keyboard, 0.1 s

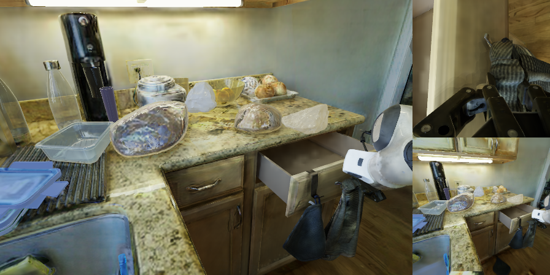R 471 449 587, 23 69 69, 32 62 -72, 29. Camera 334, -2 42 91, 100 4 0

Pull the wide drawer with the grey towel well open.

> d4 s9 k1 x29
